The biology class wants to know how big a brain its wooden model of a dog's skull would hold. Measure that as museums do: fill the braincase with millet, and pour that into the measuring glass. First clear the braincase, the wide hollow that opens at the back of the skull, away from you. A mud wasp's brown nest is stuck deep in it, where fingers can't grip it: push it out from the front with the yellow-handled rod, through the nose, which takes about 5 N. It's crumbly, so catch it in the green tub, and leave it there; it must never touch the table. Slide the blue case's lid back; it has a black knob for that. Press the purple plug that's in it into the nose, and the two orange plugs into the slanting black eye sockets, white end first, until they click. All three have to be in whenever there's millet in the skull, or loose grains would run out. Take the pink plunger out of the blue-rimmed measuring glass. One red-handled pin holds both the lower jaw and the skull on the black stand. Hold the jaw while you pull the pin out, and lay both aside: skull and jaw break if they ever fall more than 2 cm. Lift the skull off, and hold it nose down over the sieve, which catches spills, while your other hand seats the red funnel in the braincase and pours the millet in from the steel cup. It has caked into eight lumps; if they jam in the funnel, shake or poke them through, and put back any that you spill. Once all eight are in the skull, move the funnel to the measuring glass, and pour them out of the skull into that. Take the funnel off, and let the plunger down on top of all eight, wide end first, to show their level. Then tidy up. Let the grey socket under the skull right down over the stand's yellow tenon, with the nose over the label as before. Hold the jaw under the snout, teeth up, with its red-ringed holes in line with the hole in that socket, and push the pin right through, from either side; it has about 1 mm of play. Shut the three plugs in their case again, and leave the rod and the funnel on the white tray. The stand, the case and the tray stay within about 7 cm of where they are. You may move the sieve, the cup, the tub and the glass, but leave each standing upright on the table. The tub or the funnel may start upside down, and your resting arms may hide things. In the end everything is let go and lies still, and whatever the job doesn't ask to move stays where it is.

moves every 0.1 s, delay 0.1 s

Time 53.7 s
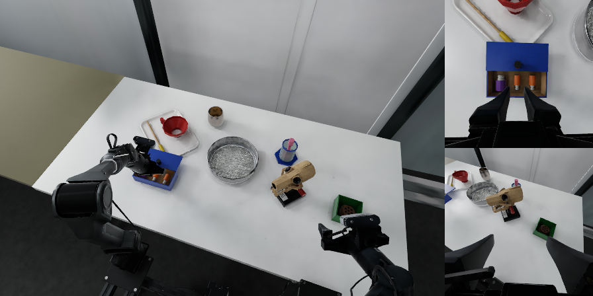C554 R585677311495566575600501506099 L435713375509595531596500471027

L500503499
L500502500
hold
hold
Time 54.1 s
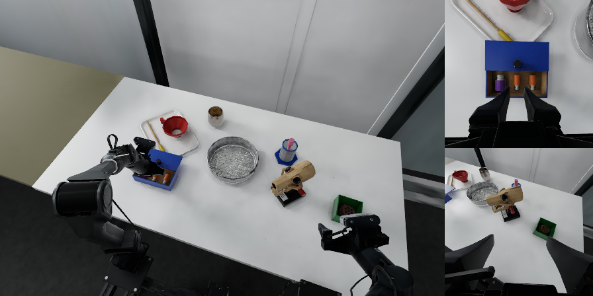C554 R585677311495566575600501506099 L435713375510595531596500471027

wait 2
L501509503
L502518505
L503523507
L504522507
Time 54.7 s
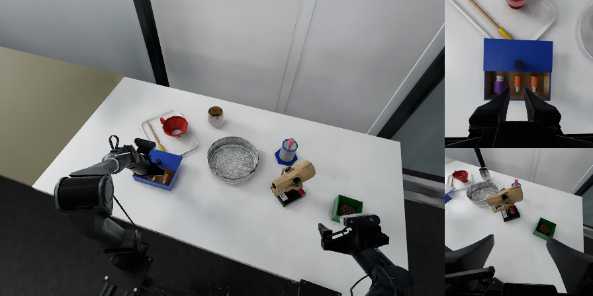C554 R585677311495566575600501506099 L434717376509595530596500472027

L504518507
L504510505
L503508504
L503508503
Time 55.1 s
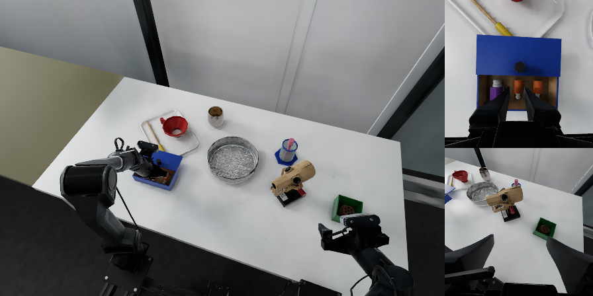C554 R585677311495566575600501506099 L435723378509595530596500472027

L503509503
L504509503
L504507503
L503507502
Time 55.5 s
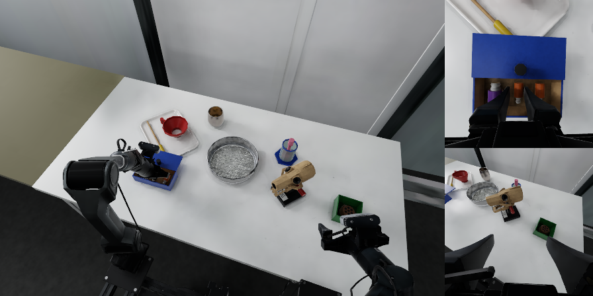C554 R585677311495566575600501506099 L435726379509595531596500472027

L503506502
L503504501
L503502501
L502501500
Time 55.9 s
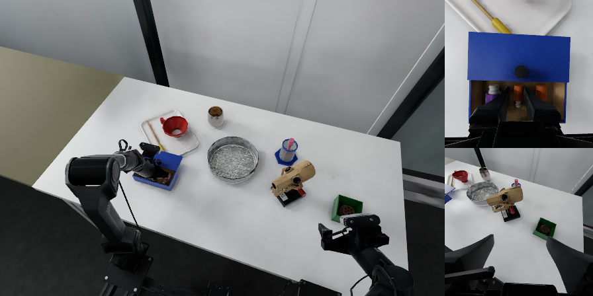C554 R585677311495566575600501506099 L436728379509595531596500472027

L502500500
L502500500
L502500500
L502500500500500500481
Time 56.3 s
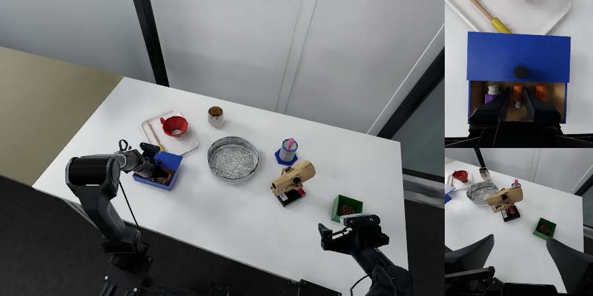C554 R585677311495566575600501506099 L436728379509595531596500472027

L502500500500500500481
L501500500500500500491
L500500500500500500491
L500500500500500500491
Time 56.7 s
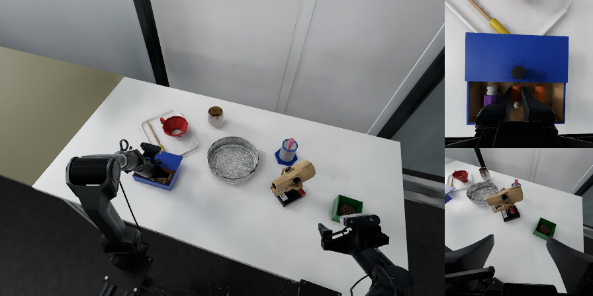C554 R585677311495566575600501506099 L436728379510595531596500471017

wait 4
L500487500
L500474500
L510462495500506500490
L519455491500512500490
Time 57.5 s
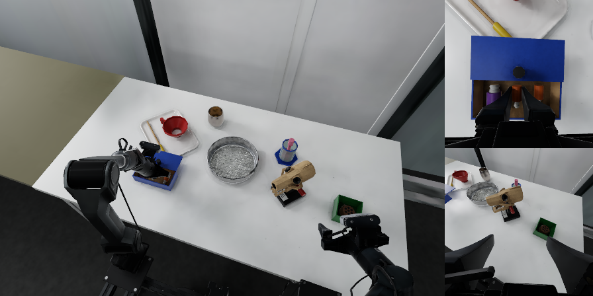C554 R585677311495566575600501506099 L436724379509595531596500471017

L529463485499518500490
L534471482499521500490
L525483486500516500490
L526485486500517500490
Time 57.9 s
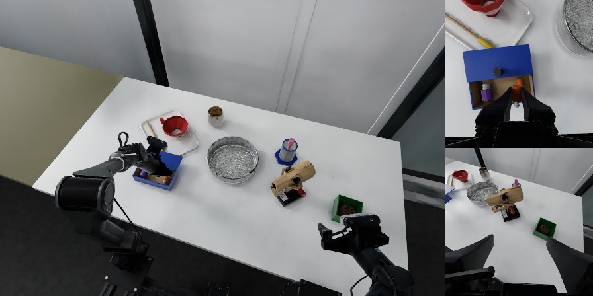C554 R585677311495566575600501506099 L445714374515595527589499455017

L531485485501520500490
L525487488500516500490
L527487487501517499490
L532486485501519499490
